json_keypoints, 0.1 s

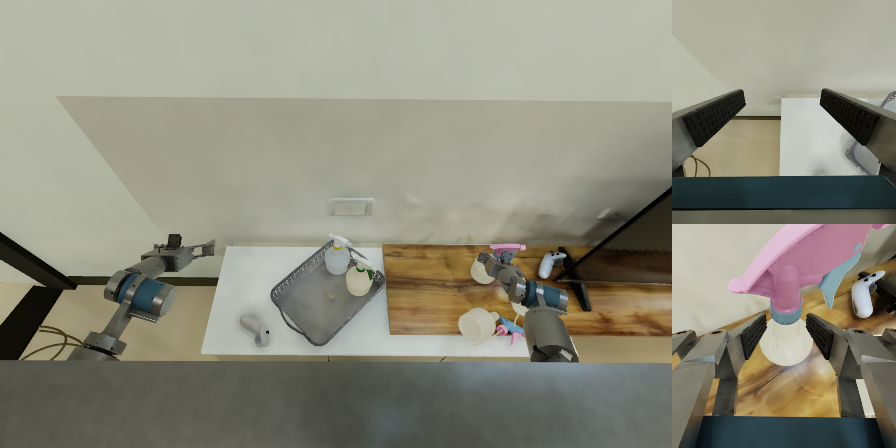R 591 -533 110, 64 -32 -70, -45 -89 0, 53. L 562 406 244, 72 2 -70, 2 -100 -1, 93. Base. Camera 53 0 1041, 59 0 -81, 0 -100 0
{"right": {"points": [513.8, -494.4, 193.5, 607.2, -500.3, 109.9, 574.3, -565.9, 110.1]}, "left": {"points": [475.9, 403.7, 327.5, 562.8, 349.8, 243.2, 560.9, 462.5, 244.5]}, "base": [0.0, 0.0, 0.000]}

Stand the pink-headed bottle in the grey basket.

{"right": {"points": [512.8, -498.9, 193.5, 604.7, -508.8, 109.8, 573.9, -568.6, 110.2]}, "left": {"points": [475.9, 403.7, 327.6, 562.8, 349.9, 243.2, 560.8, 462.6, 244.5]}, "base": [-0.1, -0.2, 0.000]}
